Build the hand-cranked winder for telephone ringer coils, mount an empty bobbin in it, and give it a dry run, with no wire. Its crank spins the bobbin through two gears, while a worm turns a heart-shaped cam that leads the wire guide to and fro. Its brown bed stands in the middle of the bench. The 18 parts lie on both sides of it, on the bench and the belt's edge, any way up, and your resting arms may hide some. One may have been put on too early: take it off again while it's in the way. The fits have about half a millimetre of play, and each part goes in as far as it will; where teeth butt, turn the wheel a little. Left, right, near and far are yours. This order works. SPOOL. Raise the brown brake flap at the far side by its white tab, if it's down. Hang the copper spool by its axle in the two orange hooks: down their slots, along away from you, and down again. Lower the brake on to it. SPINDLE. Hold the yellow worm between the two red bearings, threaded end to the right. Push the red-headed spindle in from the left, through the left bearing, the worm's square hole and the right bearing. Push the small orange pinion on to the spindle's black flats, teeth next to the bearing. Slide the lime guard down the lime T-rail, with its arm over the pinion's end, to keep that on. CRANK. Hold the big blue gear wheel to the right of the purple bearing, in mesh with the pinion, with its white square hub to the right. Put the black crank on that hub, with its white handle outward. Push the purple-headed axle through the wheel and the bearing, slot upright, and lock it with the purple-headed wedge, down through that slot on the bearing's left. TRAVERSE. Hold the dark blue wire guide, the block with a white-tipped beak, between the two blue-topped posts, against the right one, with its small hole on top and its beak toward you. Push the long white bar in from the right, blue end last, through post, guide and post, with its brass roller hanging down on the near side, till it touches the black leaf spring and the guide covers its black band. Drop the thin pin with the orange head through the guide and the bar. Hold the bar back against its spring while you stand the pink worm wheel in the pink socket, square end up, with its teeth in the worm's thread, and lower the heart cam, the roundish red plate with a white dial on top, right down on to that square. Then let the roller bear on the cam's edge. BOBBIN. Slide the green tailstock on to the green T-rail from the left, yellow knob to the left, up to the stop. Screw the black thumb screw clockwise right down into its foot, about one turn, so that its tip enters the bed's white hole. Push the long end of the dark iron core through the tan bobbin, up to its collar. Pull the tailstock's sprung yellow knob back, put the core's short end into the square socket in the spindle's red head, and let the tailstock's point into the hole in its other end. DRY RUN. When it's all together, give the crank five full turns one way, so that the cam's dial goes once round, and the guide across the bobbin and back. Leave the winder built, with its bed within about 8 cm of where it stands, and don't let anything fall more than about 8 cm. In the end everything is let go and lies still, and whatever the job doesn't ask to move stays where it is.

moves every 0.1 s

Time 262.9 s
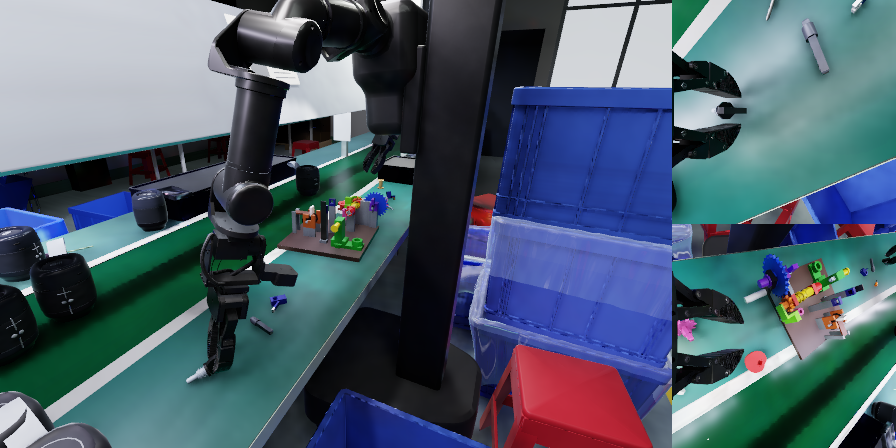C523 R531590605456582462435500576036e565456646 L441631378478597486553500415037e478488402

hold
hold
hold
L500500499499500500462
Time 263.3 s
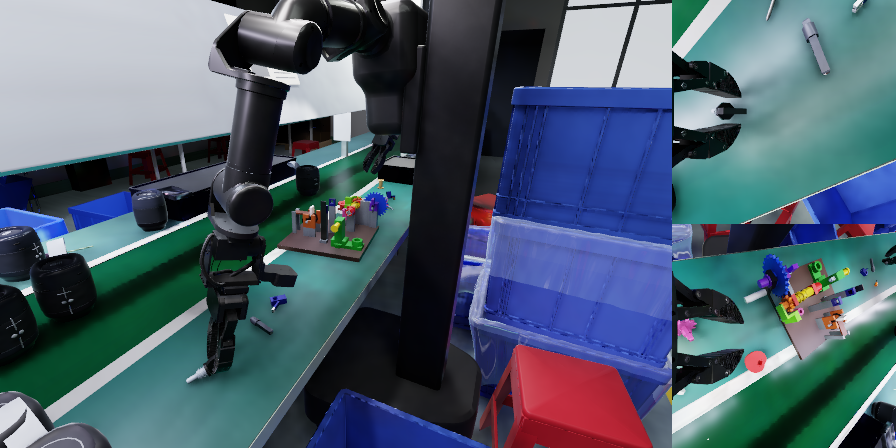C523 R531590605456582462435500576036e565456646 L441631378478597486553500415032e478488402

L500500499499500500462
L500500500500500500472
L500500500500500500492
L500500500500500500492
L500500500500500500492
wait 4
L501493500
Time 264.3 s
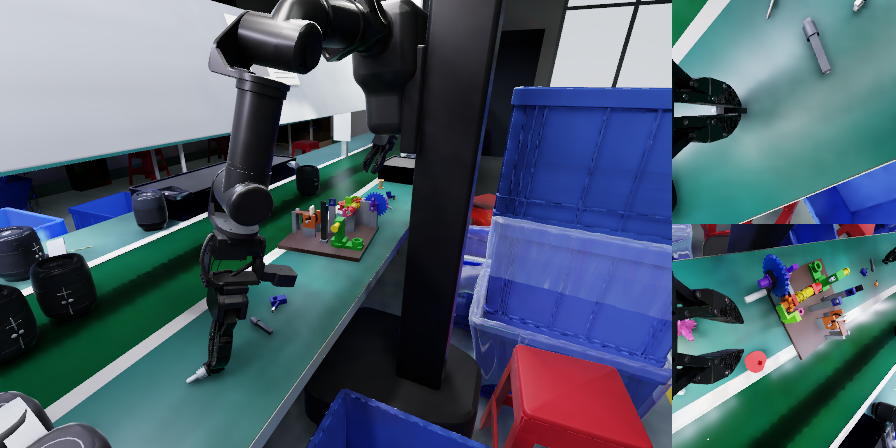C523 R531590605456582462435500576036e565456646 L440631378478596486553500415009e478487403

L501486501
L507473504501499499492
L513464510503498498492
L523464526507495495492
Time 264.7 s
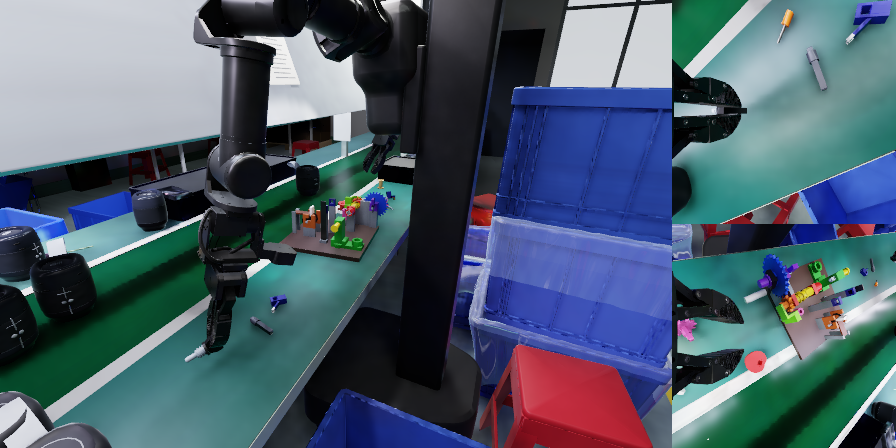C523 R531590605456582462435500576036e565456646 L442619382478597489556503417009e472474404

L533469542511491493492
L538475552514489492492
L537477555515489492492
L537482557516488492492
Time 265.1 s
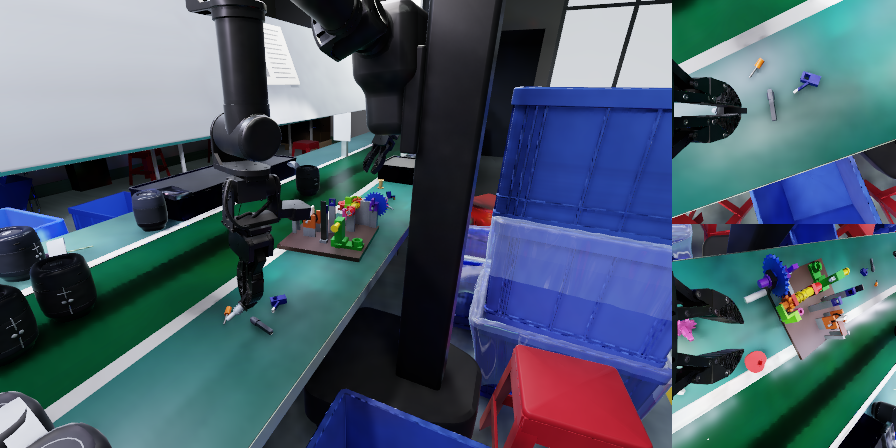C523 R531590605456582462435500576036e565456646 L455608403489599507569513429009e468460408

L537487558516487492492
L537492559516487492492
L537495559516487493492
L537498559516487493492
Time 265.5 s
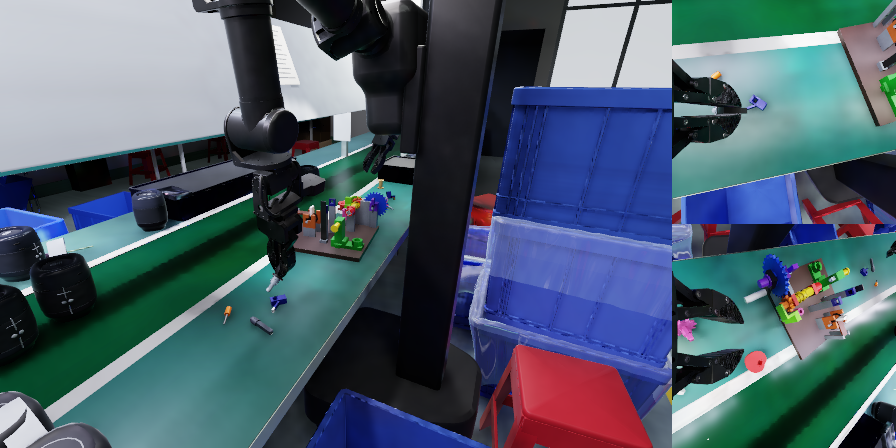C523 R531590605456582462435500576036e565456646 L469605428495596528583520447009e469459407

L539499560517487492492
L537499560517486492492
L537499560517486492492
L538499560517487492492
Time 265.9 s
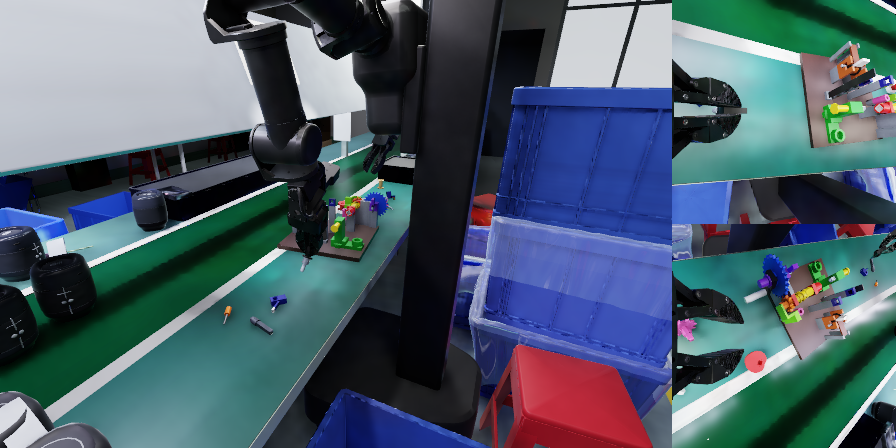C523 R531590605456582462435500576036e565456646 L483605453497586550593521470009e472468404

L538500560517487492492
L538500560516487491492
L539500559516487491492
L539501559517486492492
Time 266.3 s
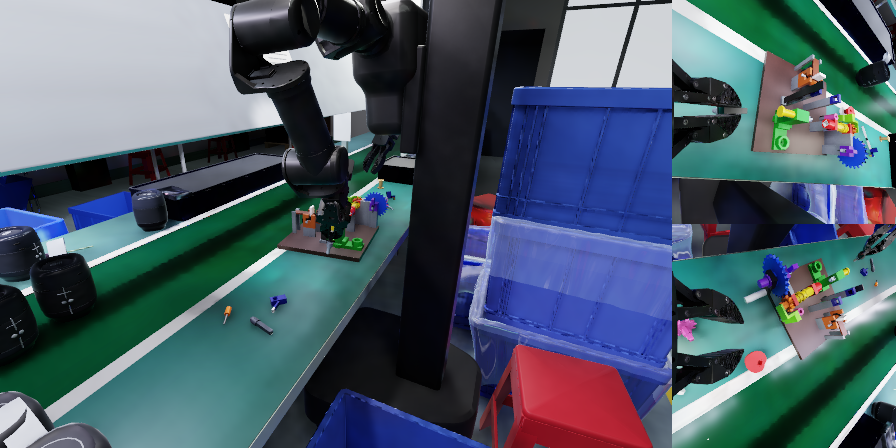C523 R531590605456582462435500576036e565456646 L497605479493572569598516493009e479484402

L539504557516486491492
L537506553515488491492
L534506550514488493492
L529506540511490494492
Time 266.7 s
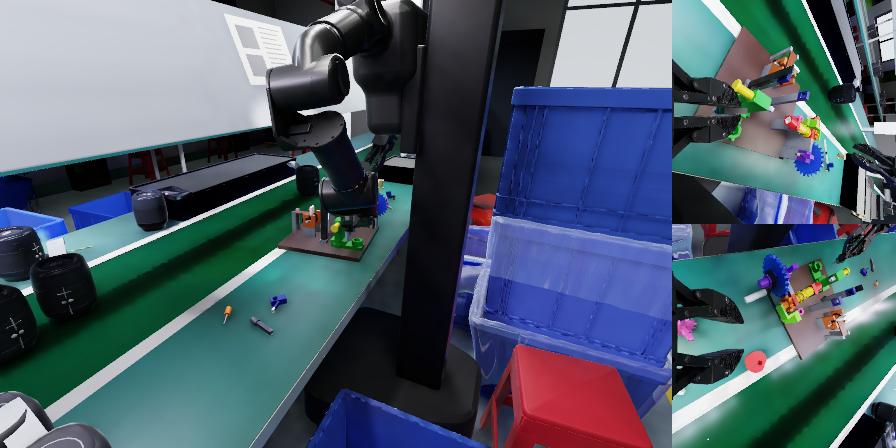C523 R531590605456582462435500576036e565456646 L510606501486556582599505513009e491504403

L525505532509493494492
L515505520506495497492
L511503512504497498492
L507502504
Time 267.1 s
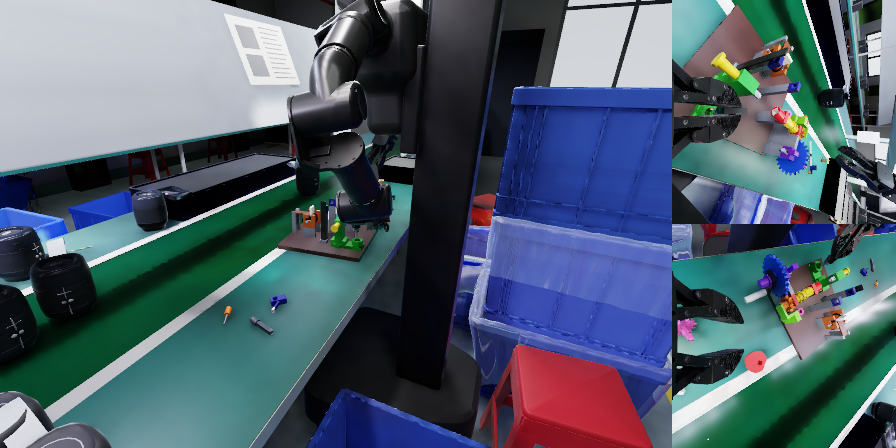C523 R531590605456582462435500576036e565456646 L515607509483550585598500520009e498513407

L504501501
L503501499
L503501500
L503500500
L503500500
L503500499
L502500500
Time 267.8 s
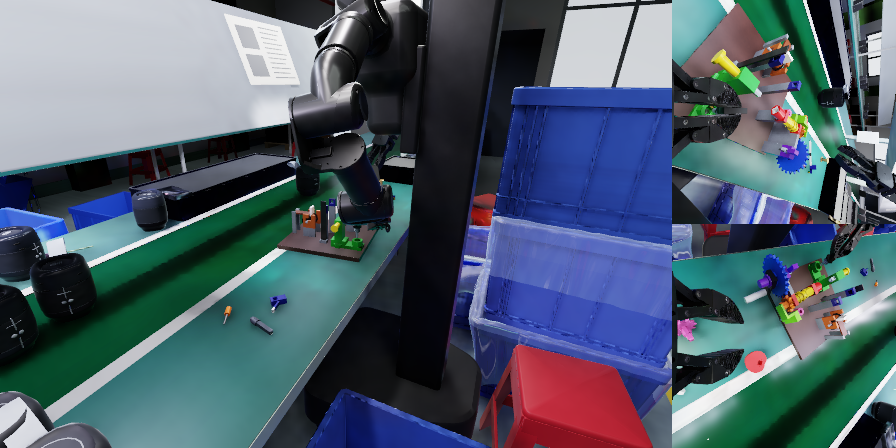C523 R531590605456582462435500576036e565456646 L516608509483550585598500520009e498514407

hold
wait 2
L501502500498500500492
L501504501
L500506501
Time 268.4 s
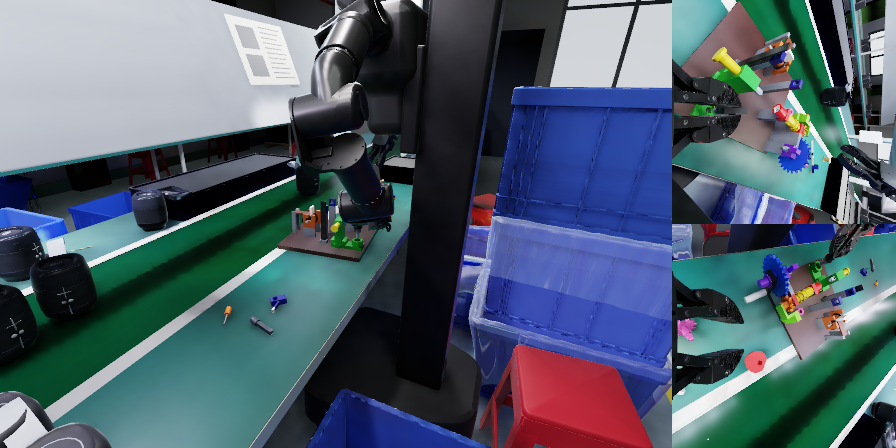C523 R531590605456582462435500576036e565456646 L516609509484551584598500519009e499514407

L499509500
L498510500
L497510501
L496510501
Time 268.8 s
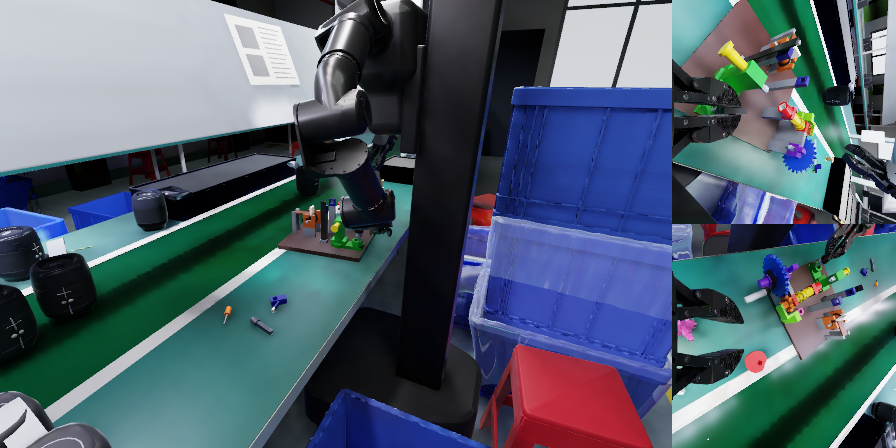C523 R531590605456582462435500576036e565456646 L517612509484551584598499519009e500517408

L496510500
L496508500
L496507500
L496505500
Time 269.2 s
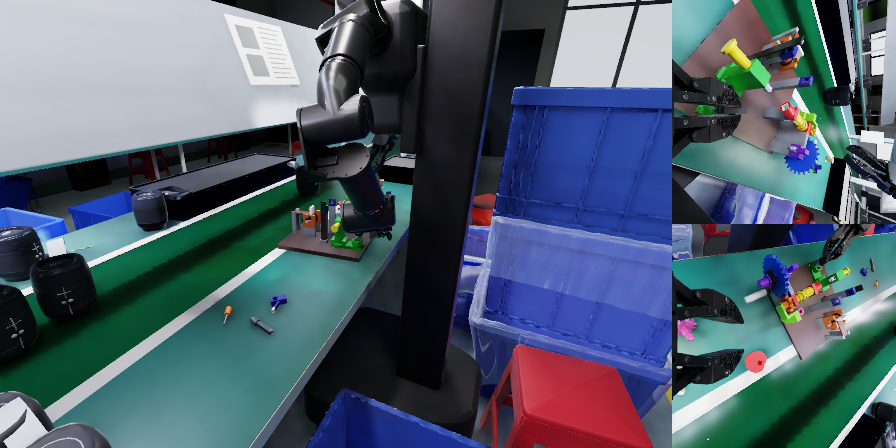C523 R531590605456582462435500576036e565456646 L517614510484550585598499520009e501518409

L496504499
L496504498
L496504498
L496504498
L496504498
L496504498
L496504498
L496504498
L496504498
L496504498
L496504498
L496504498
L498501500
L500498501500500500492
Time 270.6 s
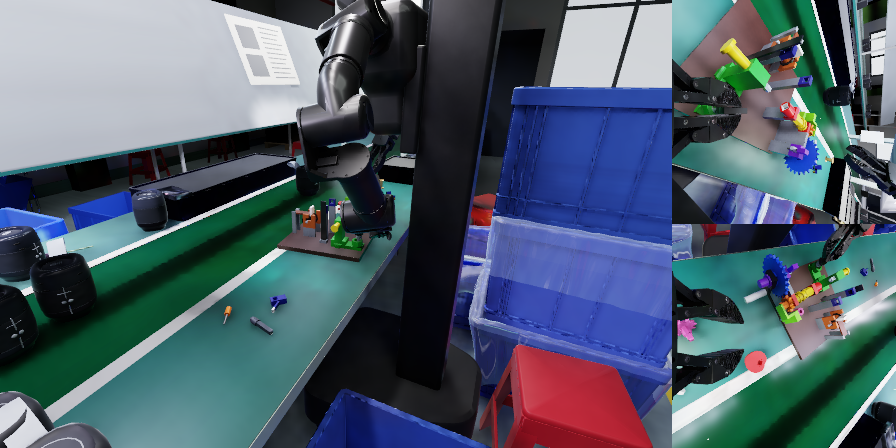C523 R531590605456582462435500576036e565456646 L517614510484551585598499520009e501518409

L500494500
L499490500
L499488501
L499487501
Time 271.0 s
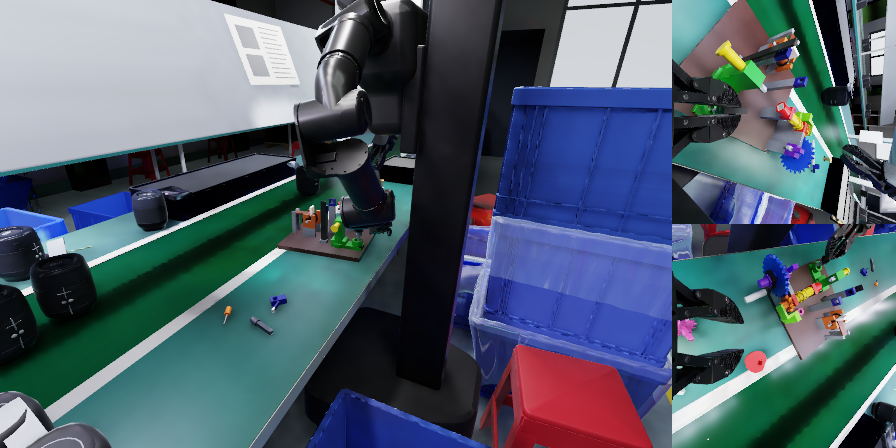C523 R531590605456582462435500576036e565456646 L517611510484551585598499519009e500516408

L500489500
L499492500
L498496500
L498498500
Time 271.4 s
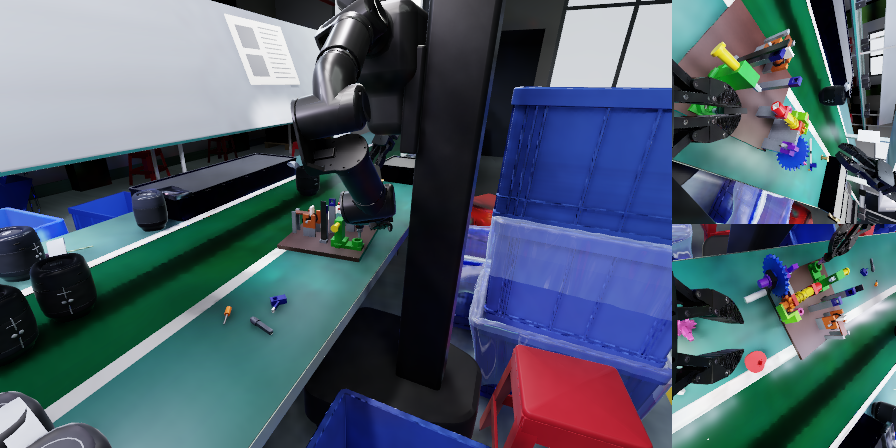C523 R531590605456582462435500576036e565456646 L518608510484550585598498519009e499514407

L498500500
L498500500
L497500500
hold
hold
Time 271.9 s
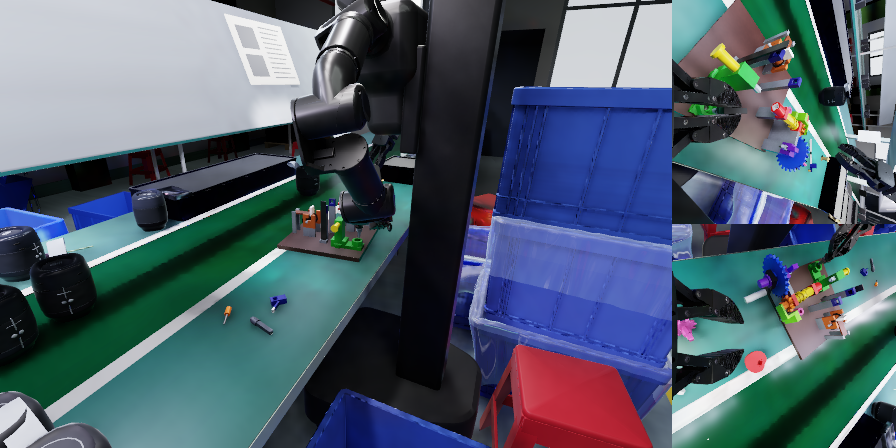C523 R531590605456582462435500576036e565456646 L517608510484550585598499520009e499514407

L497500499498500500492
L495499497496500500492
L496498499
hold
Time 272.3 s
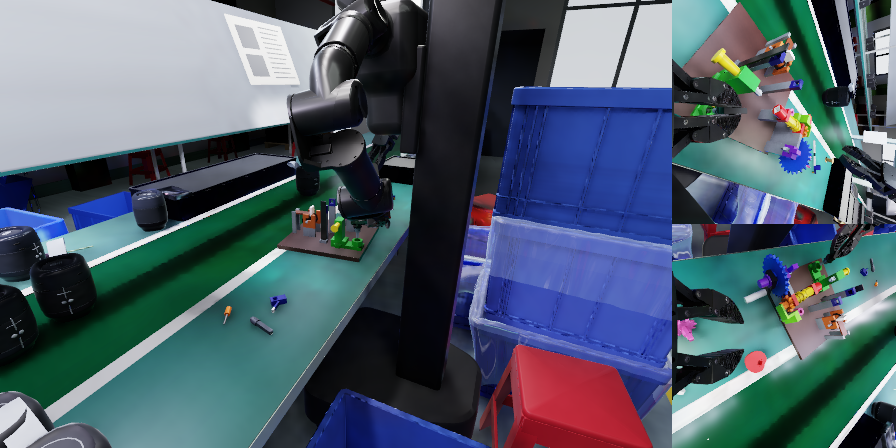C523 R531590605456582462435500576036e565456646 L516608509484553583598500519009e498513406

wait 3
L500502500
L501505500499500499492
L501508500
L500509501
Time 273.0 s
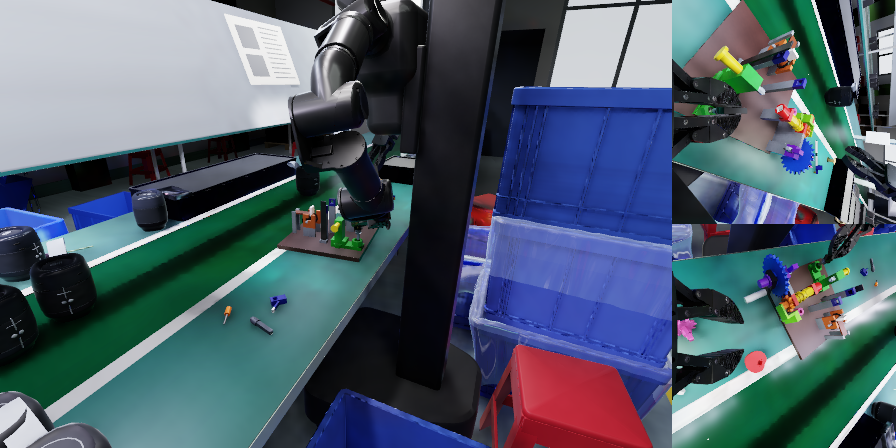C523 R531590605456582462435500576036e565456646 L516610509484554582598499520009e499514407

L499510500
L498509501
L498510501
L498509501
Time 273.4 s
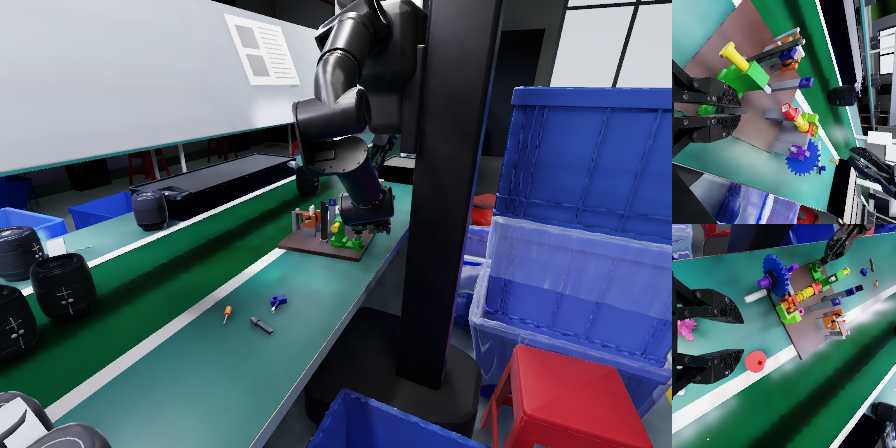C523 R531590605456582462435500576036e565456646 L517614509484555582598499520009e500516408

L498508500
L498506501
L498504501
L499503499
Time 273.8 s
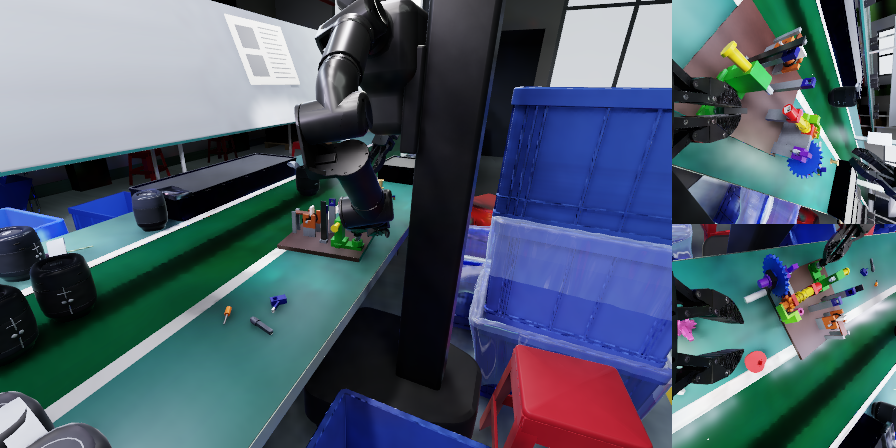C523 R531590605456582462435500576036e565456646 L516615510484554583598499520009e501517409

hold
hold
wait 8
L501500500500500500514
L501500500500500500509
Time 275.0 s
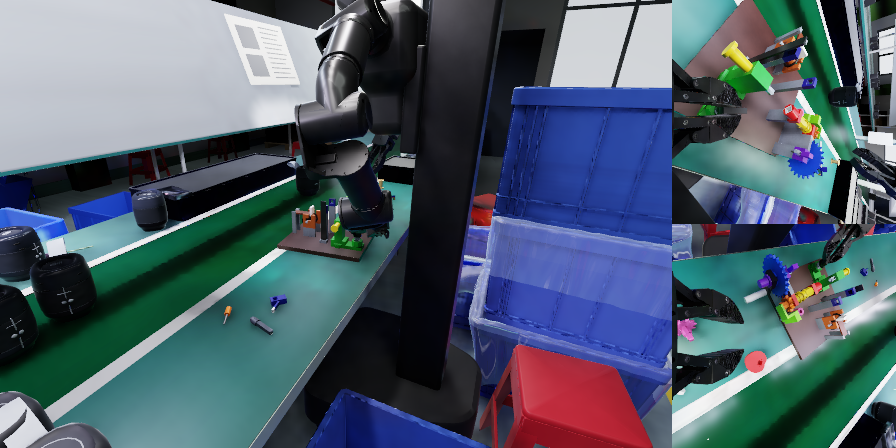C523 R531590605456582462435500576036e565456646 L516616509484554583598499520013e501517409

L501500500500500500506
hold
hold
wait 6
L500500500497501499500
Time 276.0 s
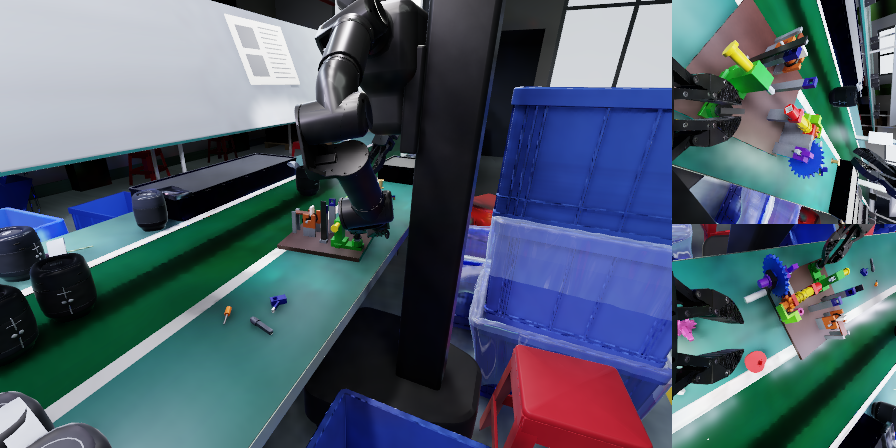C523 R531590605456582462435500576036e565456646 L516616509485555582598499519016e500517408

L500501500493501497500
L499501501487502494500
L498500502482502492500
L497497505481503491500
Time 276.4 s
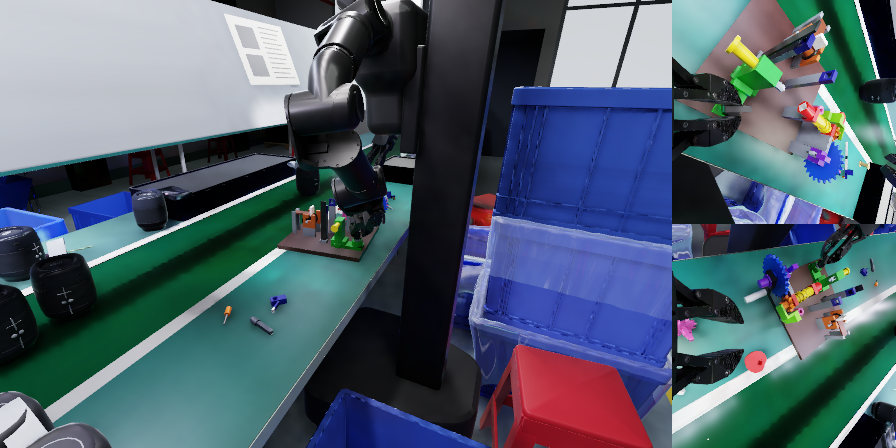C523 R531590605456582462435500576036e565456646 L517618508493574567598493518016e496514407

L497497506481503491500
L495498506480503491500
L495498508480503491500
L495497509481503492500
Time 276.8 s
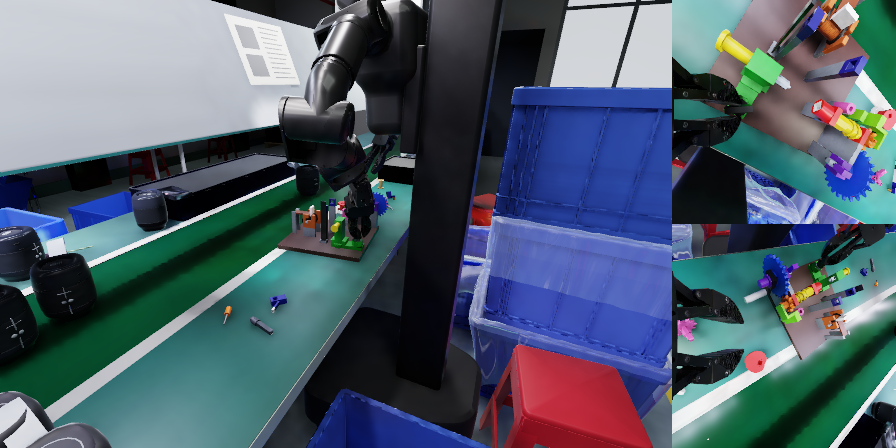C523 R531590605456582462435500576036e565456646 L518619507508591540597484517016e493521413

L495498508481503492500
L495499508484506493500
L495500507487510495500
L496501505496521501500
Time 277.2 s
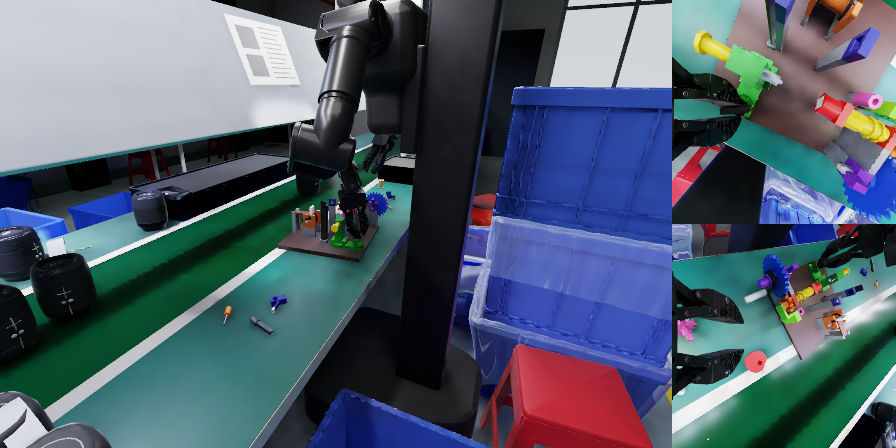C523 R531590605456582462435500576036e565456646 L517619509519596518597479508017e492534429

L497501505505530505500e447494522
L499500499507535506500e436484520
L498500498507537507500
L498500498507537507500
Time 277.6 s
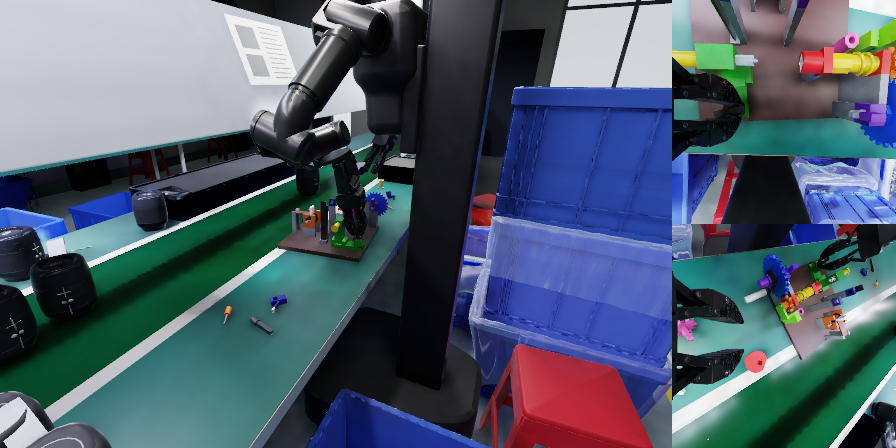C523 R531590605456582462435500576036e565456646 L517619510520596517591489459017e471530438

L499500498507536507500
L498500498507536507500
L499500496506537507500
L497501496506537507500
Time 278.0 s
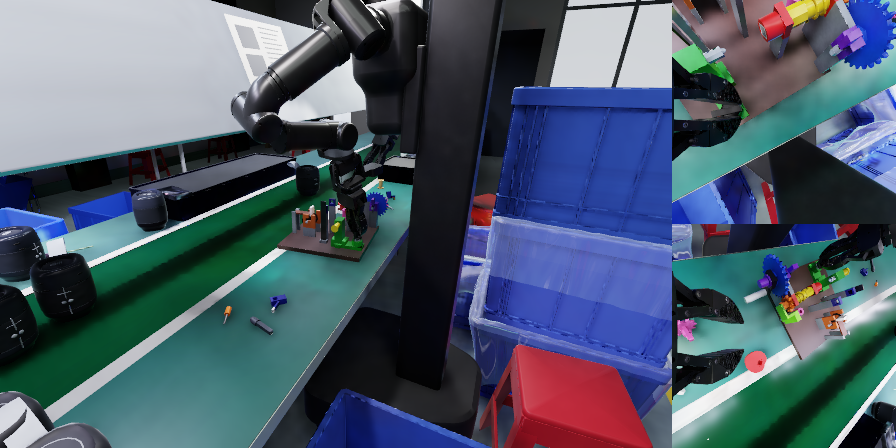C523 R531590605456582462435500576036e565456646 L518619510520596518559503419017e453521454

L497501496506536507500
L495502495506536507500
L496502495506536507500
L494502495506536508500e490475551
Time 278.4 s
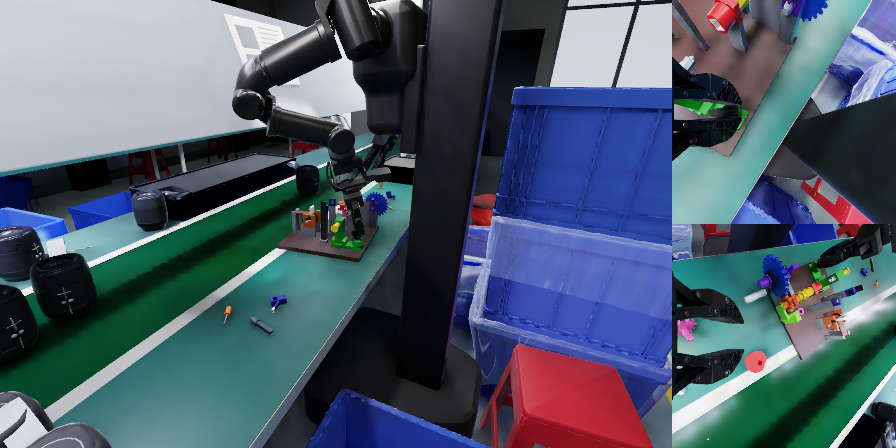C523 R531590605456582462435500576036e565456646 L518619510520596517509516402017e444511477

L494502496507536508500e496478548
L494502496507535507500
L494503497506535507500
L493503498506536508500
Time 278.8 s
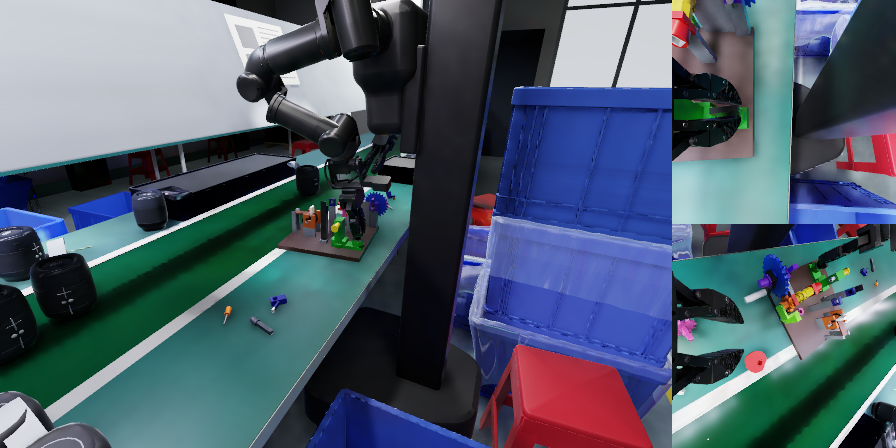C523 R531590605456582462435500576036e565456646 L518619509520596517458524413017e445503497

L493502499507536508500e501491512
L494502500507532507500e496495497
L494502501507528506500
L495502502505522505500
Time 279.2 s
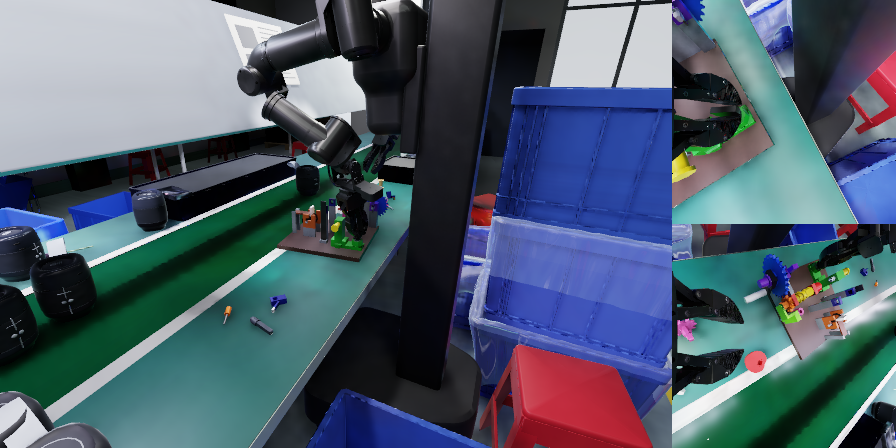C523 R531590605456582462435500576036e565456646 L518620509520597517422526443017e445500500

L496502502504518504500e497496497
L496501501503512503500e495498492
L496501502502507502500
L497501502501503501500
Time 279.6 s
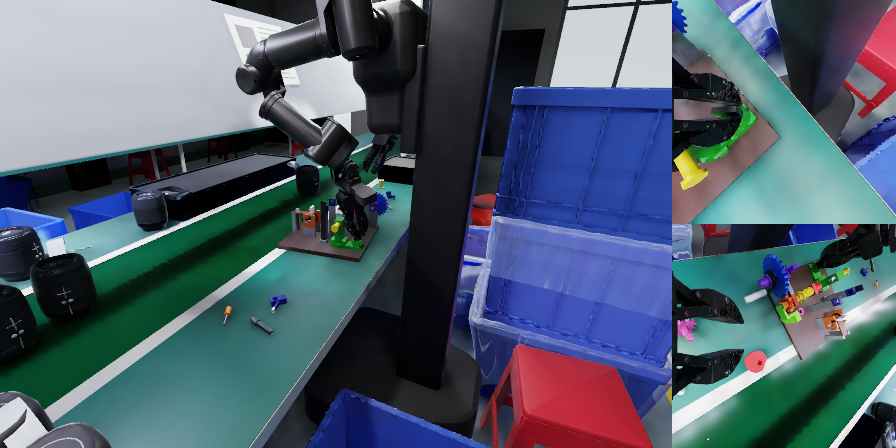C523 R531590605456582462435500576036e565456646 L517620509520597517413525457017e445499499

L497501502e498500495
L498500501e497500494
L498500501
hold
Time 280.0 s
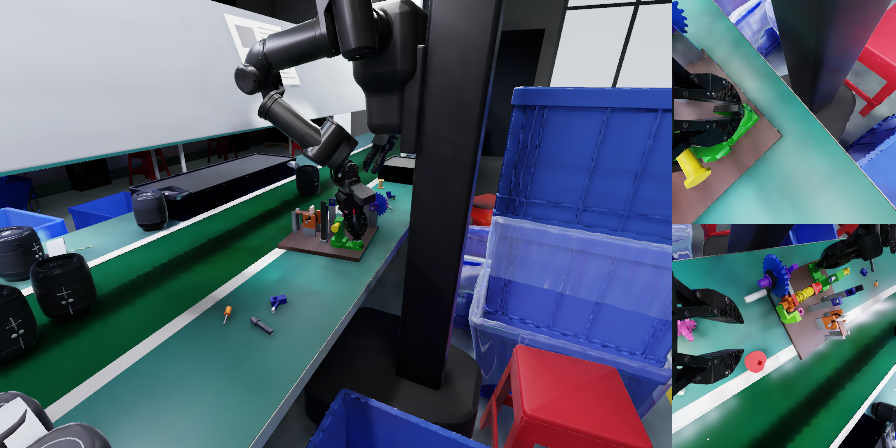C523 R531590605456582462435500576036e565456646 L517620509519597518413525458017e444499498

hold
L499500501500503501500
L499501501501506501500
L499500501503514503500e498498497
L498500500504520504500e498496498
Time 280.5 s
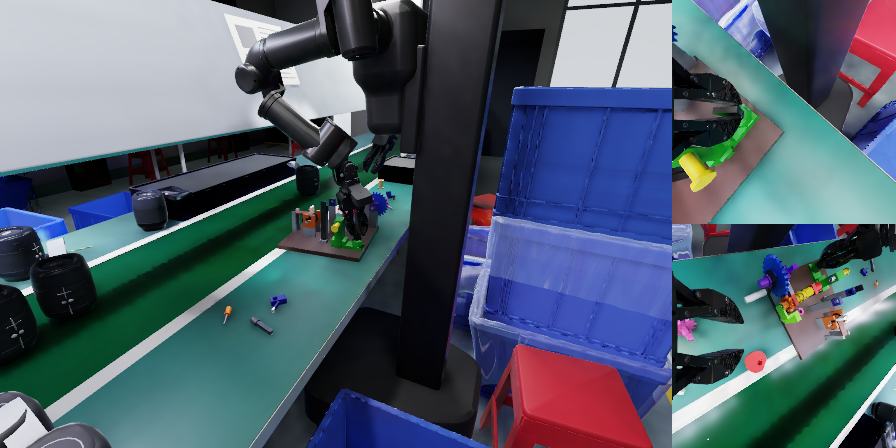C523 R531590605456582462435500576036e565456646 L518620509519597517407524472017e444499499

L498501502505525505500
L497501502507531506500
L497500502507533506500e498496500
L498500503507532506500e498498497
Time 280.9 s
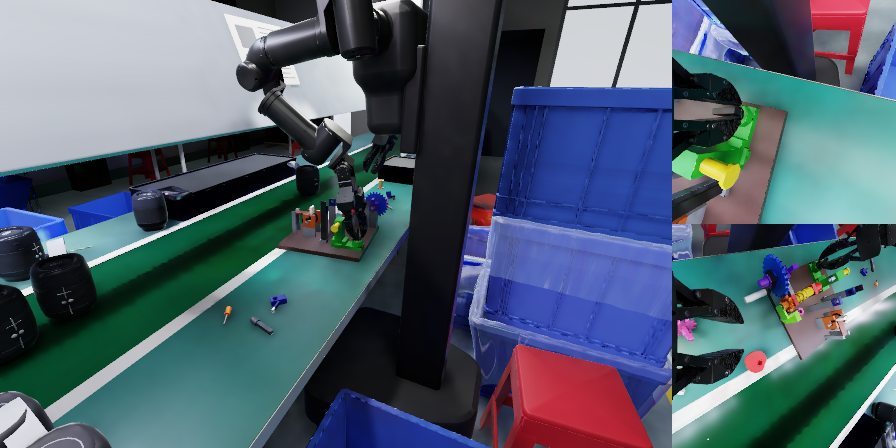C523 R531590605456582462435500576036e565456646 L517620508519597517403516518017e445497501

L498500504508532506500
L499500503507532506500
L499500502507533506500e500503499
L500500503507533506500e500505496
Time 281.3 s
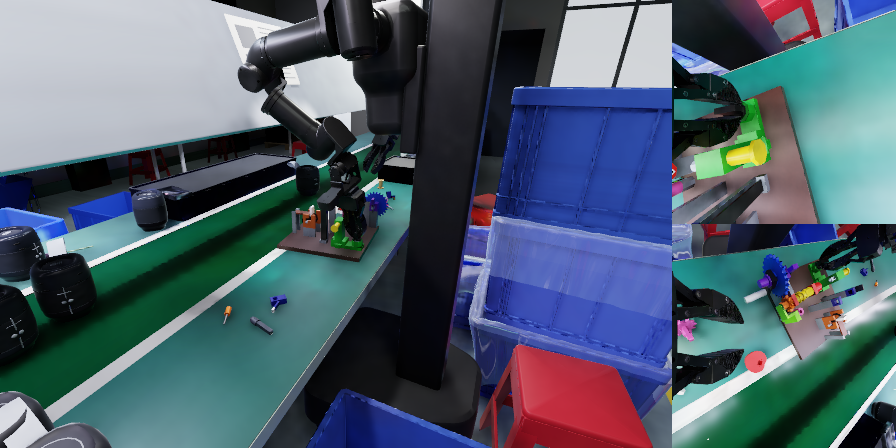C523 R531590605456582462435500576036e565456646 L516621509519597517422504563017e445497502

L501500502507532505500
L503499502507532505500
L501499500507532506500e502508497
L503499500506532505500e501510494
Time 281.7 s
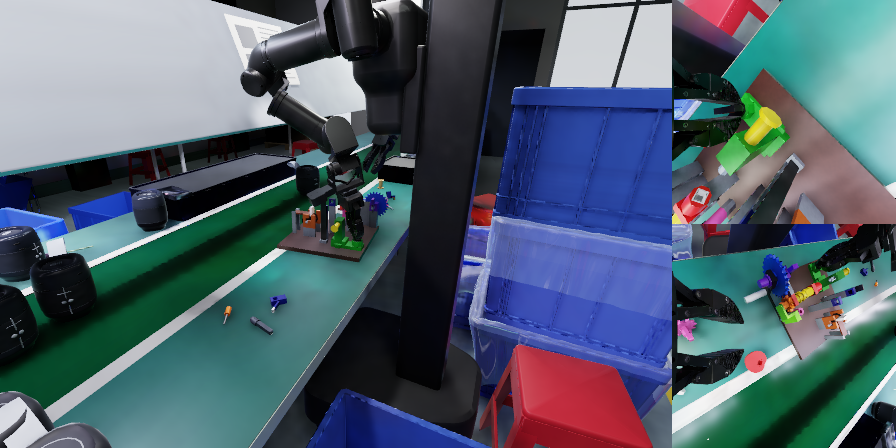C523 R531590605456582462435500576036e565456646 L516621509519597518461491592017e446499503

L503499500506529504500
L502499500506525504500
L500500497504521504500e500506496
L501500497503516503500e499506494
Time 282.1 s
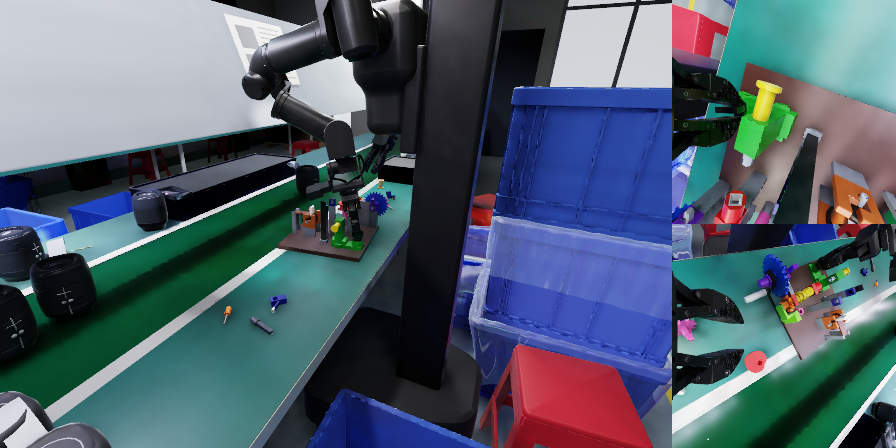C523 R531590605456582462435500576036e565456646 L517621510520596518496482598017e447501502

L501500497501510502500
L500500497501506501500
L499500499501503501500e498502494
L498500498e497503493
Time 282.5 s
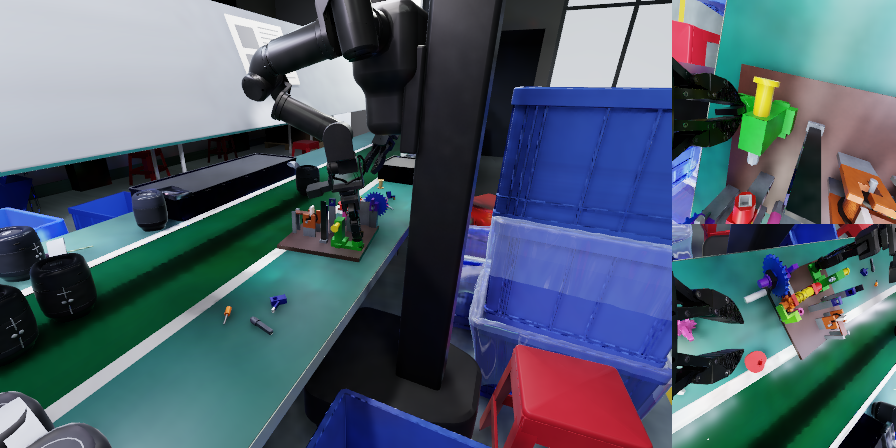C523 R531590605456582462435500576036e565456646 L517621509519597517504481598017e447502501

hold
hold
hold
L500499501500497499500
L500499501499494499500
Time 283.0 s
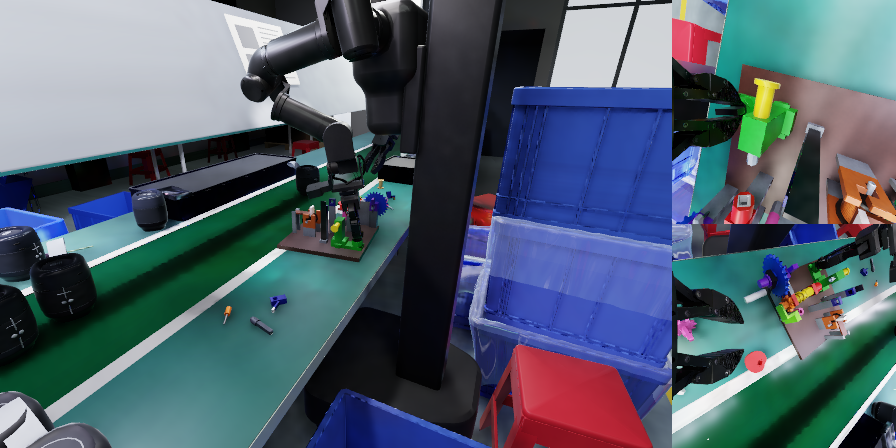C523 R531590605456582462435500576036e565456646 L517621509520596518501482598017e446503499

L500499500498491498500
L501498501498489498500e492512465
L501493501498491498500e492510465
L503487499499494498500
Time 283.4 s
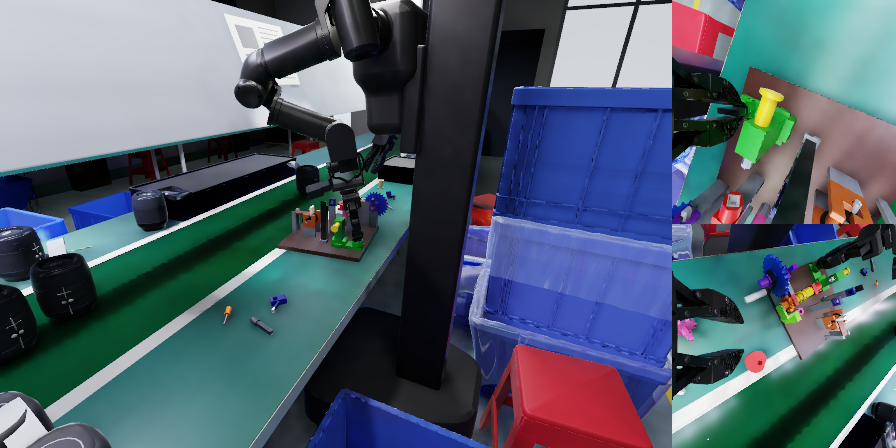C523 R531590605456582462435500576036e565456646 L517619509520597517489485598017e444506488

L501486502500495499500
L500489501499493499500
L499493502497486498500e499510469
L501497501496480496500e502517459
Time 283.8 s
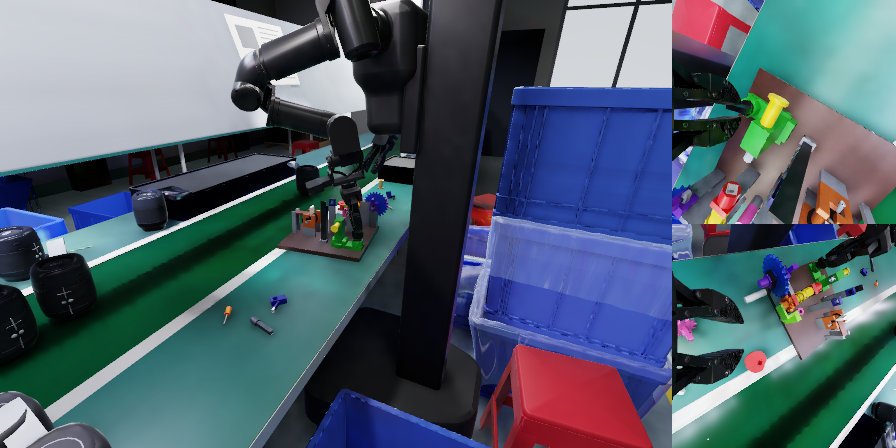C523 R531590605456582462435500576036e565456646 L516615509519597517474488596017e443508479

L502498500495472494500
L501498501494466494500
L501499502492462494500
L502500503492460493500
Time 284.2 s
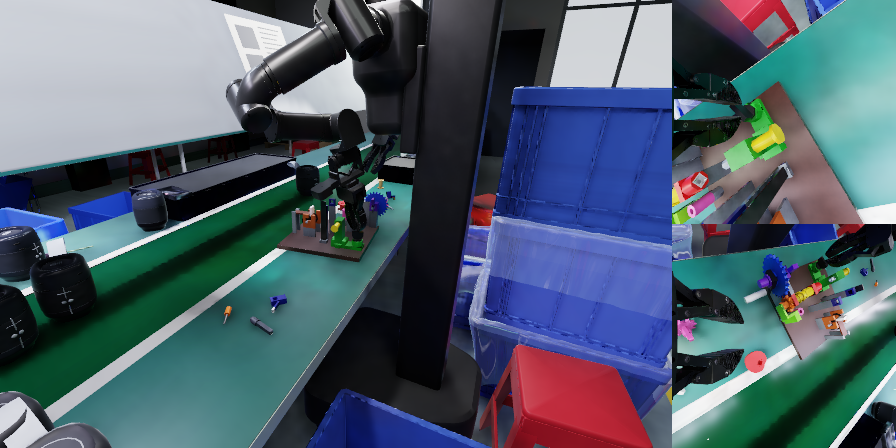C523 R531590605456582462435500576036e565456646 L517614509519597517431501572017e450518458

L501501504493460493500
L500501502492460493500e528516462
L499501501492460492500e524509469
L496502502493460493500
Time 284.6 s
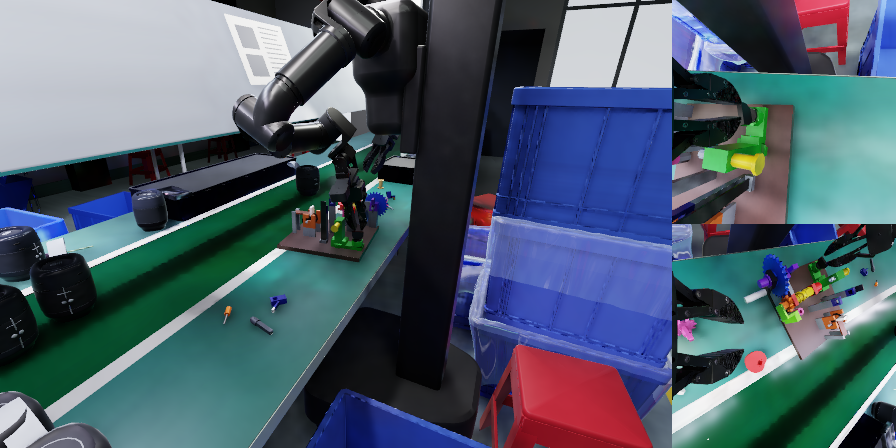C523 R531590605456582462435500576036e565456646 L517614510519596518404515522017e462525442

L498503499492460494500
L500502498491461493500
L500502498491461492500
L499502498492461493500
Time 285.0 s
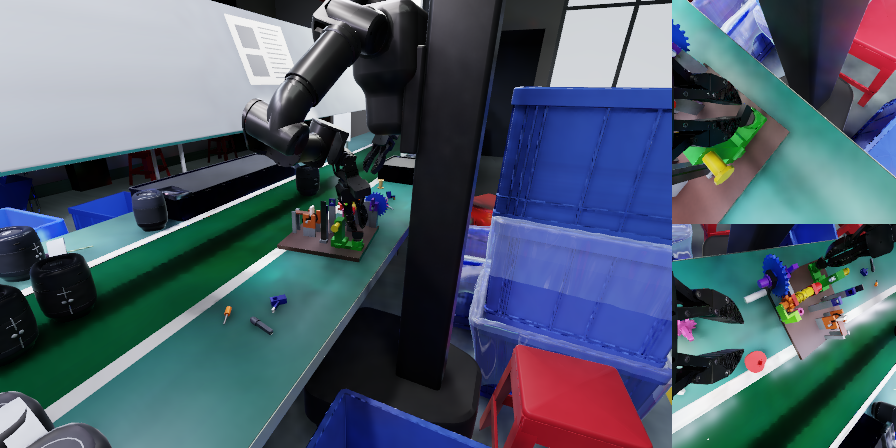C523 R531590605456582462435500576036e565456646 L517614510519597518410525464017e471526431

L500502497492461493500
L501502496491462493500
L501501497491462493500
L503500498492462493500
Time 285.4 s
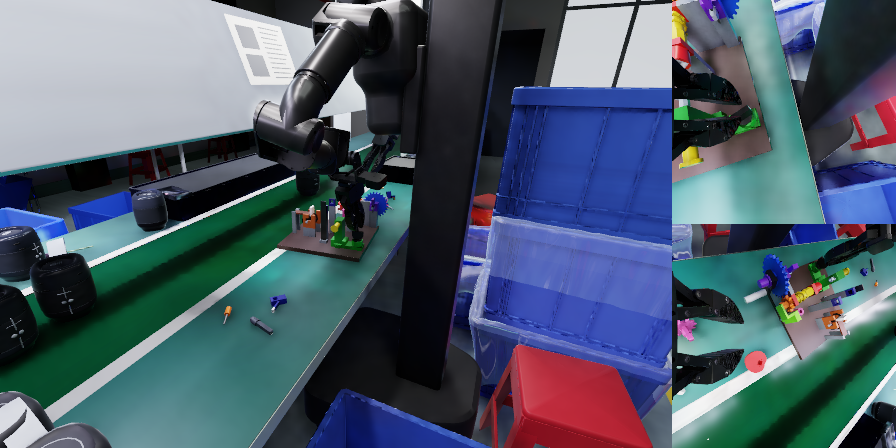C523 R531590605456582462435500576036e565456646 L516614510519597517448524418017e479525423

L503501497492462493500
L504500497493463493500
L503500498494468494500
L504500498494473494500e515502495
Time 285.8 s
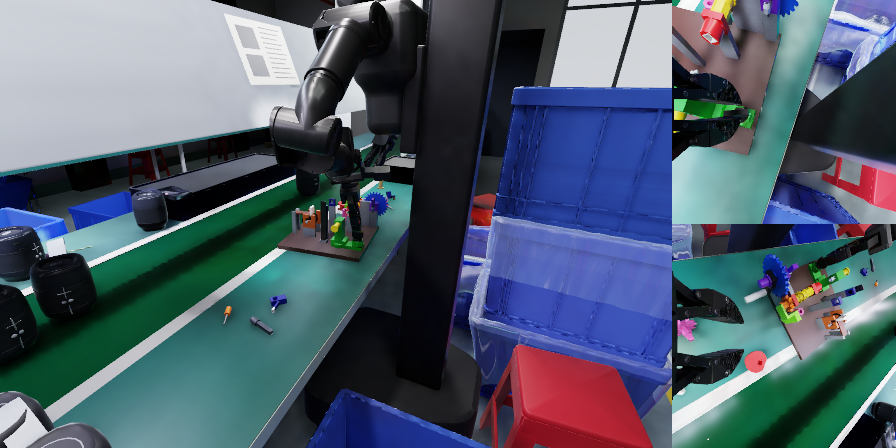C523 R531590605456582462435500576036e565456646 L516615509519597517496518402017e488525418

L502500500495478495500e511503498
L503499500497483496500
L503499500498489498500
L501499500499493499500
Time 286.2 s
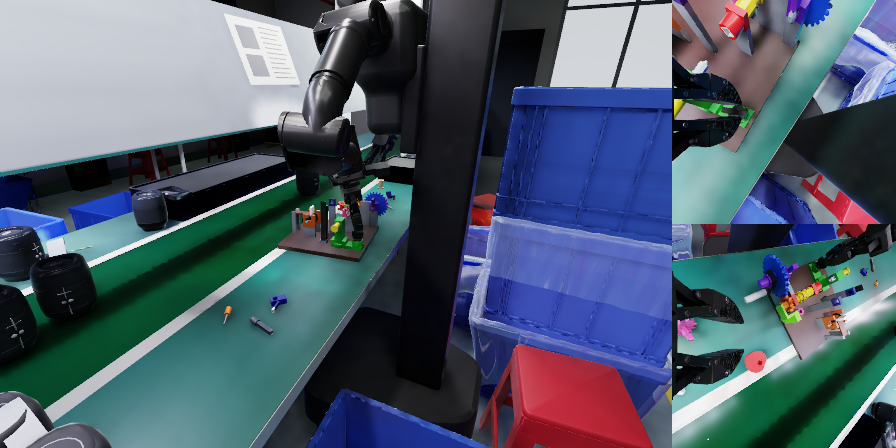C523 R531590605456582462435500576036e565456646 L516615509519597516519513403017e491526418

L500500501500496499500
hold
hold
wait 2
L500500500500504501500
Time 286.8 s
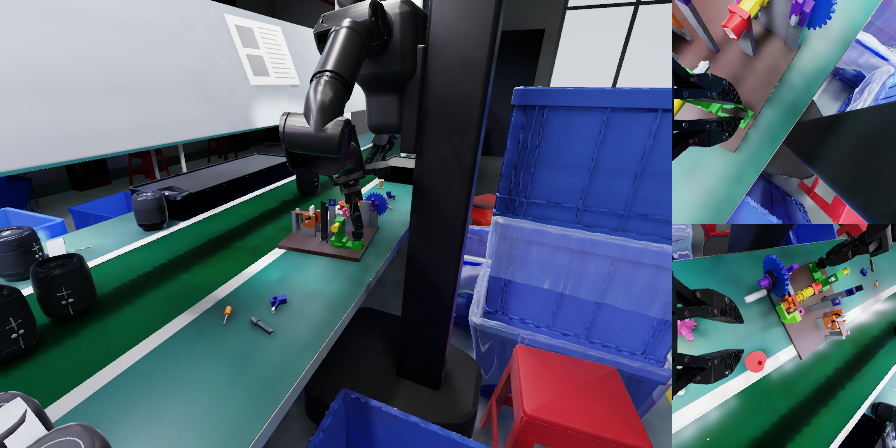C523 R531590605456582462435500576036e565456646 L517614509520597517520513403017e492526418

L500501500501507502500
L499502500503512502500
L499502500503515503500
L497507499502510503500
